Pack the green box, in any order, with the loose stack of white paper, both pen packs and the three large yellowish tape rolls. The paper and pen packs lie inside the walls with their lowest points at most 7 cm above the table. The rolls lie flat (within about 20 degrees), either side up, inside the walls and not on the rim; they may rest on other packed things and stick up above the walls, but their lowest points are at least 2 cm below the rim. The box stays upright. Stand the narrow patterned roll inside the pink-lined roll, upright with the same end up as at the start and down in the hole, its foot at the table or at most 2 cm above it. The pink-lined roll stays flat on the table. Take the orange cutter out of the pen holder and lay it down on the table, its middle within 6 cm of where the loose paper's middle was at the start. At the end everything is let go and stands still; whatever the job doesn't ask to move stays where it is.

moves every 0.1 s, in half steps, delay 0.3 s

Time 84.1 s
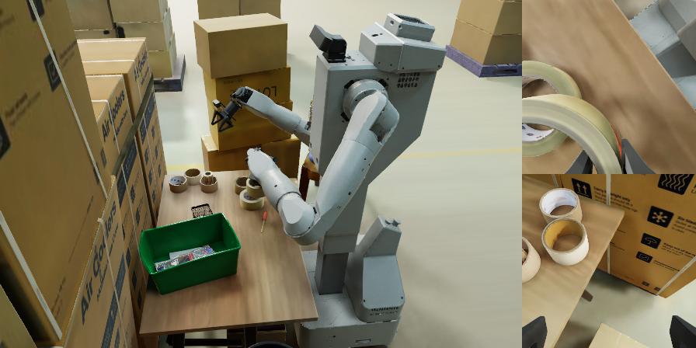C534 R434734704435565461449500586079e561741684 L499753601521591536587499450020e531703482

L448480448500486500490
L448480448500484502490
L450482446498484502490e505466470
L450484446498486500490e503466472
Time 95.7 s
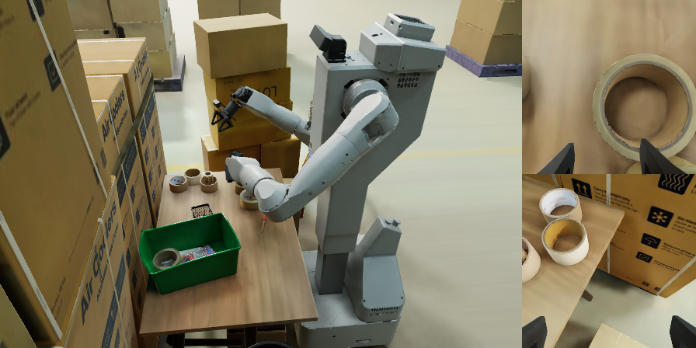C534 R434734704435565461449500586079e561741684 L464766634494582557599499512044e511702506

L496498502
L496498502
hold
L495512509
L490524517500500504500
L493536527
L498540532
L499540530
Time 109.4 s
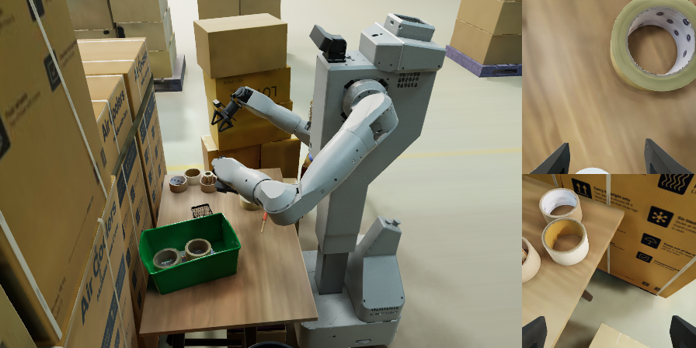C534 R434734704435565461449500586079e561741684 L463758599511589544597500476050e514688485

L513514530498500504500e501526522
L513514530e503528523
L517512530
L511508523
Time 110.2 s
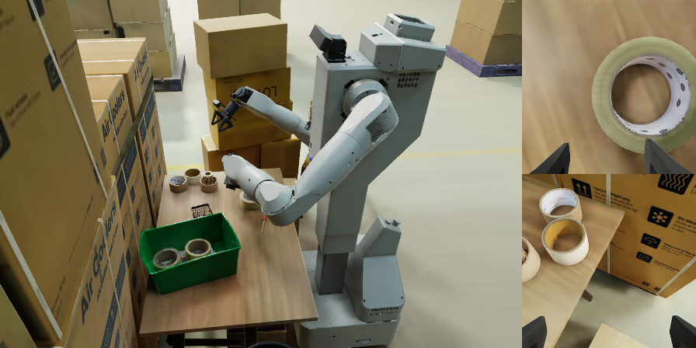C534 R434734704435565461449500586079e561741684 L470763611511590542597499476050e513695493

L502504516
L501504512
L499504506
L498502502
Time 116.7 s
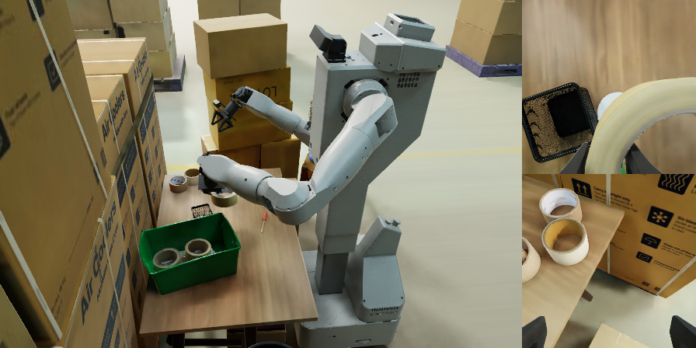C534 R434734704435565461449500586079e561741684 L445741573499591542600498506025e520676472

L461500435500490500490
L461498435500490502490
L461498433500490500490
L461498433500490500490
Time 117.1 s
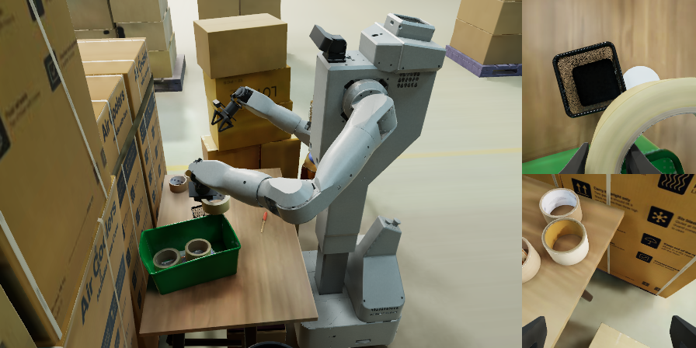C534 R434734704435565461449500586079e561741684 L438740562495591542599500512025e521673469

L459496435500490502490
L459494435500490502490
L461496435500490500490
L459494435500490500490
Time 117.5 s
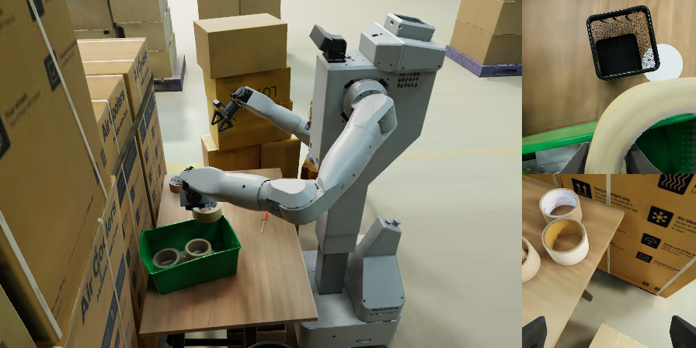C534 R434734704435565461449500586079e561741684 L431741550493591541598499519025e523671467

L459494435500490502490
L459494435500492502490
L461496435500492500490
L462504441500490500490
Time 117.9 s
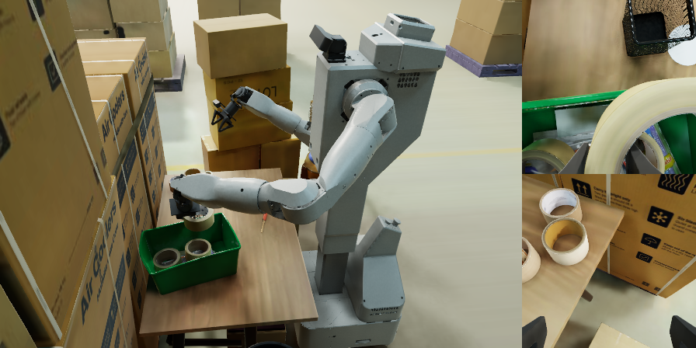C534 R434734704435565461449500586079e561741684 L423741536490591540597499526025e524670466

L465510450500490502490
L474520463500494502490
L479528471500496500490
L484538478500496500490
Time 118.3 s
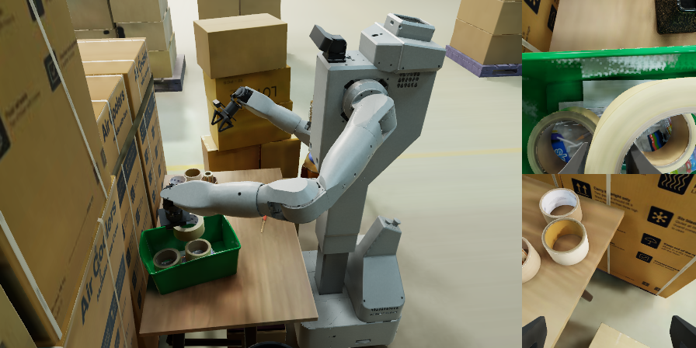C534 R434734704435565461449500586079e561741684 L416741522487591539595500533025e523670466

L490544485500496500490
L495548491
L498550498
L498546502
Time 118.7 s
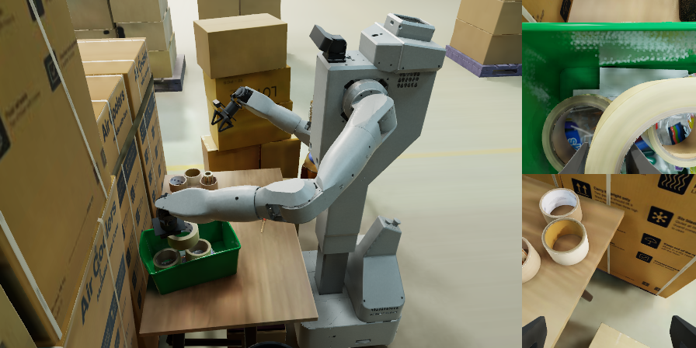C534 R434734704435565461449500586079e561741684 L412746516485591539593500536025e522672468

L498544504
L498534502
L498524500
L498512500500498500518
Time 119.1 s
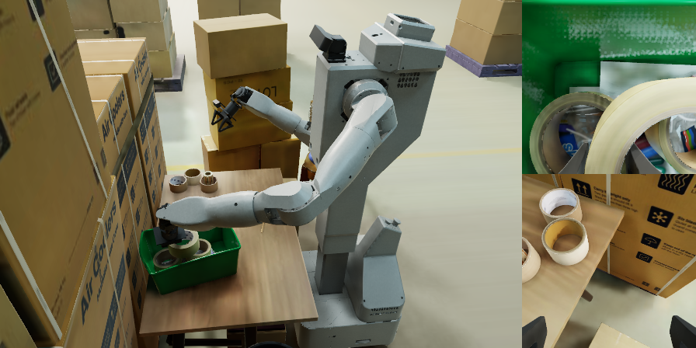C534 R434734704435565461449500586079e561741684 L412755516485591539593500536025e521675470

L498504500500498500518
L498500500500498500516
L498504498
L498506498
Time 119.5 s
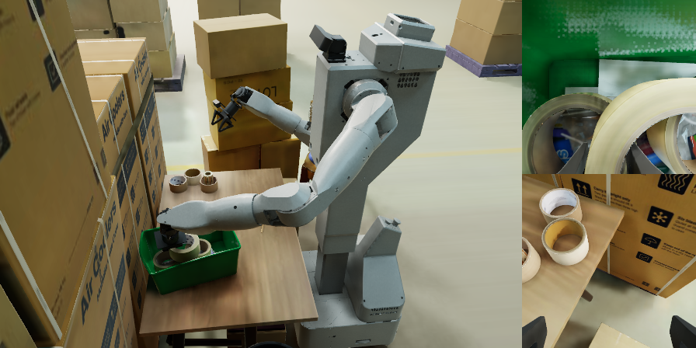C534 R434734704435565461449500586079e561741684 L412759516485591540593499536032e521677472

L500504498
L500504498
L500478496
L501454494
L498428496500502502540
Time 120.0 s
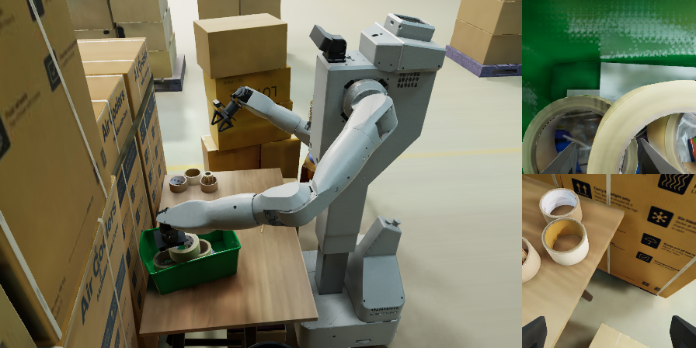C534 R434734704435565461449500586079e561741684 L411759516485591540593499537041e521677472

L495414491500500502540
L497420494500500502528
L498432498500500502509
L500464498
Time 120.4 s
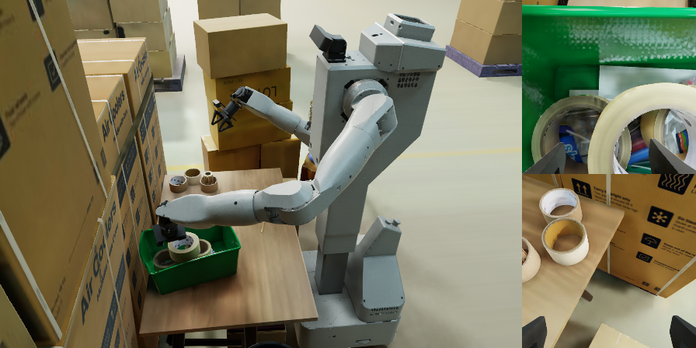C534 R434734704435565461449500586079e561741684 L412750517485591539593499537066e521673469

L502488498
L504502498
L506508497
L504506496
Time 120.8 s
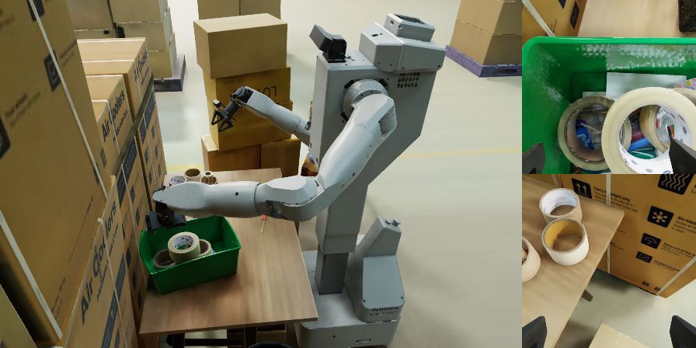C534 R434734704435565461449500586079e561741684 L410737517483590540593501537084e522668467

L504504496
L504504498
L502504498
hold
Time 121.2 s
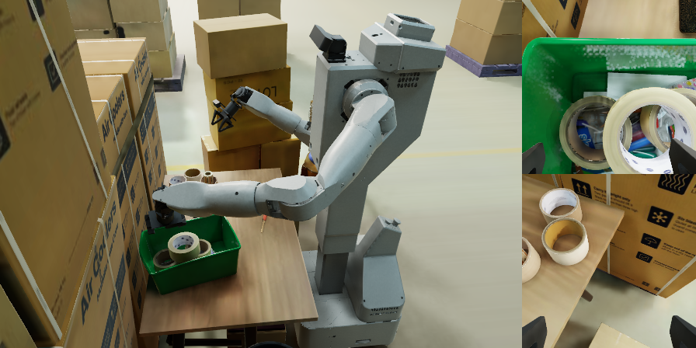C534 R434734704435565461449500586079e561741684 L410737516483590540593501537084e522668467

hold
hold
hold
hold
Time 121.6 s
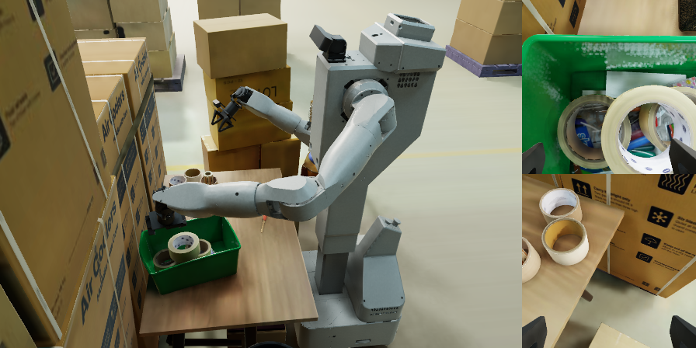C534 R434734704435565461449500586079e561741684 L410738516483590540593501537084e522668467

hold
hold
hold
hold
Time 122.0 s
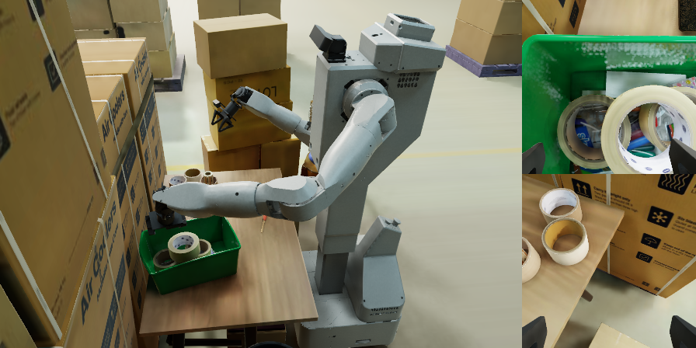C534 R434734704435565461449500586079e561741684 L410738516483590540593501537084e522668467

hold
hold
hold
hold
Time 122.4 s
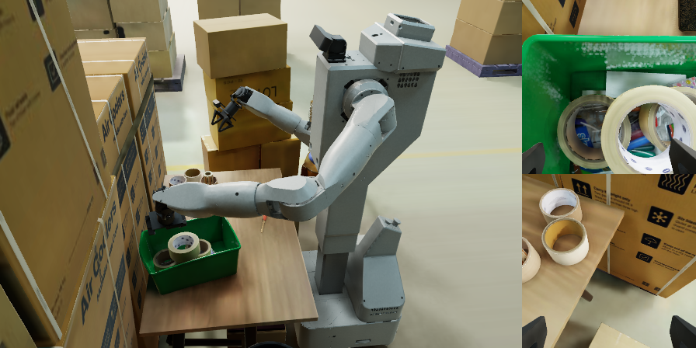C534 R434734704435565461449500586079e561741684 L410738516483590540593501537084e522668467

hold
hold
hold
hold
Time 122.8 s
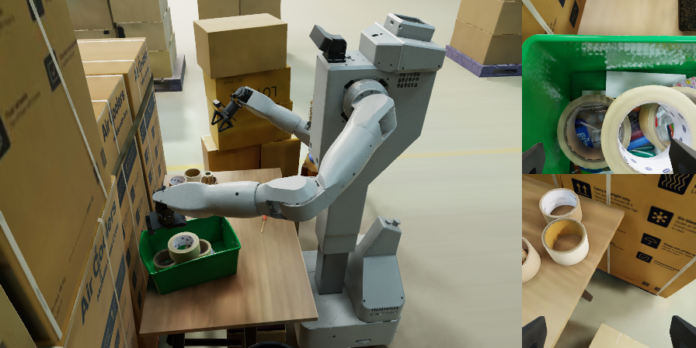C534 R434734704435565461449500586079e561741684 L410738516483590540593501537084e522668467

done
